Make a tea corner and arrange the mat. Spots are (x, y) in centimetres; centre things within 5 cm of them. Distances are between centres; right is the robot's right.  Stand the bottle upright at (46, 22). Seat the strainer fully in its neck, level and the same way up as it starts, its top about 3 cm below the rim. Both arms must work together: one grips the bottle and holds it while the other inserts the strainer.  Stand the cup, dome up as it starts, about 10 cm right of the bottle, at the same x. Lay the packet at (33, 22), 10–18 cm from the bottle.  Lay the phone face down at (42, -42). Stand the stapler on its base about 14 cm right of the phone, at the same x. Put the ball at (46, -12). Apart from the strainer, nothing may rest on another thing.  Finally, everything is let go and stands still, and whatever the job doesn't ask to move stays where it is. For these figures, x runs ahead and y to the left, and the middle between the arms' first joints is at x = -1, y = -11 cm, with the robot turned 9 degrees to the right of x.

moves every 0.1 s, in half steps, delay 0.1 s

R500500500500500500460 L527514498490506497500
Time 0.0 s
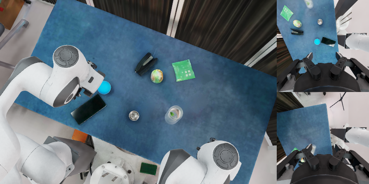C579 R553793245500600498446498416085e489708148 L447792315499600498446497416085e384706217

R500500500500500500460 L554528495479514494500
R500500500500500500460 L568536496473518492500
R480518513500490500469 L578546499469520492500
R461536528500478500479 L583550502464522491500
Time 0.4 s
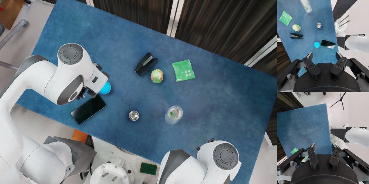C579 R553793246500600498447498415051e489707148 L453795313501599490441492420085e387704223

R444552538500470500489 L585550504466522489500
R435566544499466502500 L588550506464522488500
R431572546500464503500 L588548506465522486500
R434572545499464504500 L586546505467522488500
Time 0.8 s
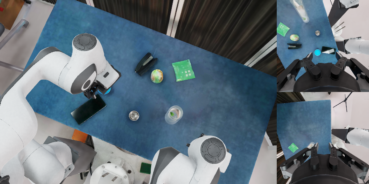C579 R545799251501600499460499408040e492707148 L465802312505596474432484428085e395700237

R434572545499464504500 L586546505465522486500
R434572545498462503500 L586546502465522486500
R435572544498464503500 L584546501465520486500
R434572545498464503500 L584546501464520485500
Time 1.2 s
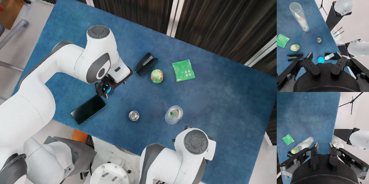C579 R535808258501600499477500403040e496704152 L477808311508591460425480437085e405699250

R434574545499464504500 L584546501465522484500
R436572545499464504500 L582544501465522484500
R434574545498464503500 L584544501466520482500
R434574545498462503500 L584546501464520481500
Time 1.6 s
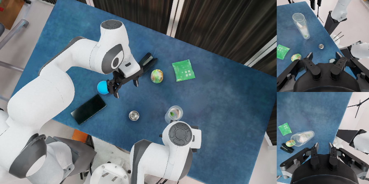C579 R526816265501600500494500400040e500702160 L488814311511584447418478448085e416702262

R434572545498464503500 L584544501464520481500
R432574547496464505500 L586546499466520479500
R433574550496464505500 L588548499466518479500
R434570551496464505500 L588546499467518478500
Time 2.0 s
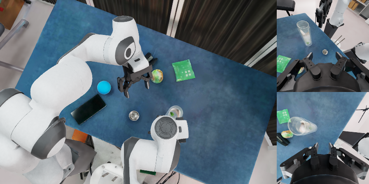C579 R517825270502600501512501401040e503700171 L499820310514574434412479458085e427708273

R433572552496464505500 L588546499467518478500
R432572554496464505500 L589546502466516475500
R432572554498464503500 L585544504466516475500
R432574554496464502500 L585544504465514474500
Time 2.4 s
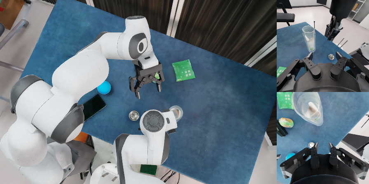C579 R507833277501600501529501404040e505699183 L511826308516563424407483467085e436716284

R435574554496462502500 L585544504465514474500
R440572553497464500500 L582542504468512473500
R456558542497472500500 L564532505473510480500
R462552537497476500500 L555528506477508480500
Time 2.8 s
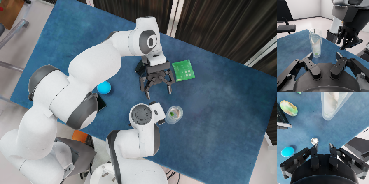C579 R498841283500600501544501410040e506701195 L521832308517550415404490474085e444727293

R469546532497478500500 L548520506479506482500
R472542531497480500500 L545516506480506483500
R474538528497482500500 L539514504482504484500
R478534523497484500500 L535512504484504488500
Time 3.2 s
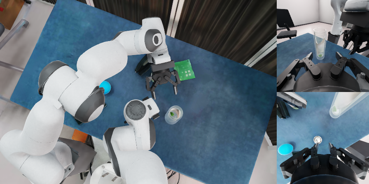C579 R494846286500600500551500414040e506702203 L527835308518543412403494477085e447735298

R480532520500486500500 L529510502486504489500
R481528518500486500500 L526508502486504489500
R482528517500486500500 L523508502486502489500
R484526515497488500500 L523508502488502489500
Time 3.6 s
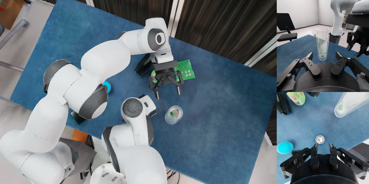C579 R492848288500600501556500417040e506704207 L530836308518540410402496479085e449740300

R484526515497488500500 L520508503487502490500
R488522513497490500500 L516506502489502492500
R493518510500492500500 L512502501490502493500
R495516506 L509500502492502494500
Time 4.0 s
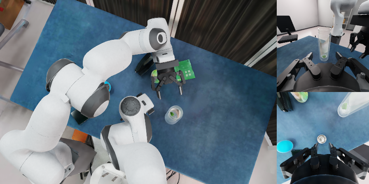C579 R490849289500600500558500418040e506705209 L532838308518537409402498479085e450743302

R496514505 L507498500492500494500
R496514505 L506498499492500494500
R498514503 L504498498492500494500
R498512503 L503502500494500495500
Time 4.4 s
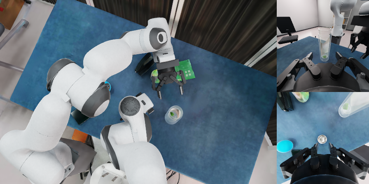C579 R490850289500600501559500419040e506705210 L532837308519536408402499480085e450744302

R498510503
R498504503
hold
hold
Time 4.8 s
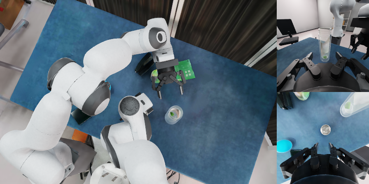C579 R489852290500600500560500420040e506706212 L533838308519533408402500479085e450745303

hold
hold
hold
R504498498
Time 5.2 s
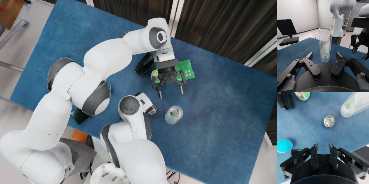C579 R489851290500600500560500420040e506706212 L533838309519533408402500480085e450745303

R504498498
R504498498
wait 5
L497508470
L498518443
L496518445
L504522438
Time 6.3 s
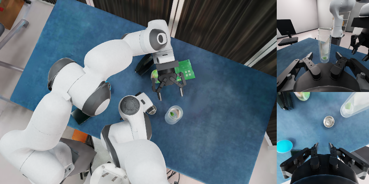C579 R490851290500600500560500420040e506706212 L533839304518532407402499481085e450745302

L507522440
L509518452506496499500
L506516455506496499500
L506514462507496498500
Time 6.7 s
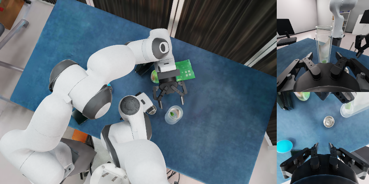C579 R490851290500600500560500420040e507706212 L534842296517532407402498481085e452743300

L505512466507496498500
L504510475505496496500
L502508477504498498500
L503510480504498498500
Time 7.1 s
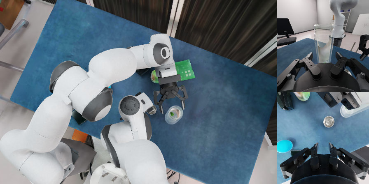C579 R490851290500600500560500420040e506706212 L534843292517532407402498481085e452742299

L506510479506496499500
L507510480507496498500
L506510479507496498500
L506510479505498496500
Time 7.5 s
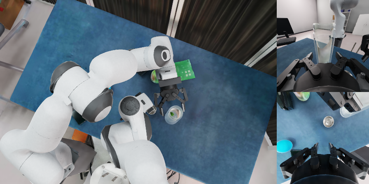C579 R490851290500600500560500420040e506705211 L535844290517532407402498481085e453742298

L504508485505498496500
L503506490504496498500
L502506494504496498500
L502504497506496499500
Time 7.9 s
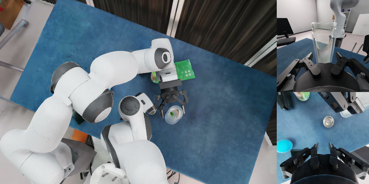C579 R490851290500600500560500420040e506705211 L535844288517532407402498481085e453742298

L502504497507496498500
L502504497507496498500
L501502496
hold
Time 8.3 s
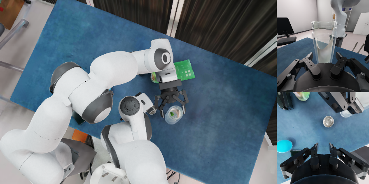C579 R490851290500600500560500420040e506705211 L535845288519534408402499480085e453741297

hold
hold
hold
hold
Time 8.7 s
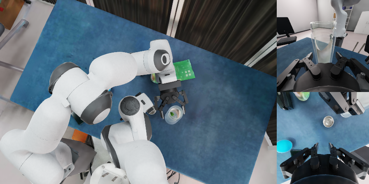C579 R490851290500600500560500420040e506705211 L535845288519534408402500479085e452739297

hold
hold
R499500502500500500540 L497498530501498508500
R499500502500500500540 L492494561504496515500
R499500502500500500540 L488490589506494522500
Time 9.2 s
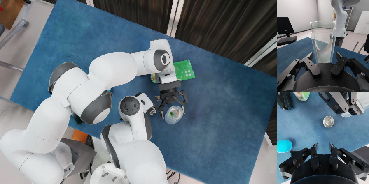C579 R490851290500600500560500420053e506705211 L535845289520535409402499478085e452739297

R499500502500500500532 L481486606507494528500
R499500502500500500522 L474484611507496530500
R499500502500500500513 L471484608504498531500
L468486603505498534500
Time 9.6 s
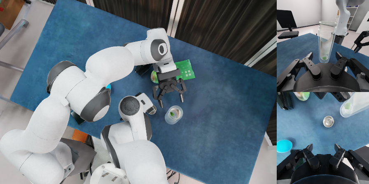C579 R490851290500600500560500420085e506705211 L533842304522542412405490472085e450740299

L463490600505498534500
L461496598505496534500
L455498596504496535500
L449498594504496535500
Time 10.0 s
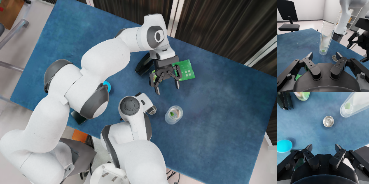C579 R490851290500600500560500420085e506705211 L528840318520549415408480467085e448740301

L445498594504496535500
L440496593505494534500
L436494589505494534500
L432494587505494534500
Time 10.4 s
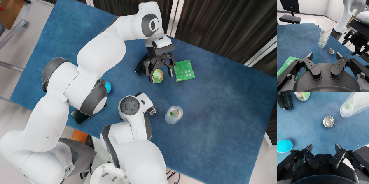C579 R490851290500600500560500420085e506705211 L521838331518554418413470461085e446741303

L428494583505492534500
L424494578505492534500
L421494576505492534500
R486480515 L417490570505492534500
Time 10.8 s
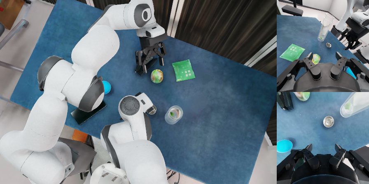C579 R490851290500600500560500420085e506705211 L511836342517560422419462454085e444741305

R473460530 L412488567505490534500
R460440543 L410486563506490535500
R449436554 L405482556506488535500
R442438557 L402478551508488533500
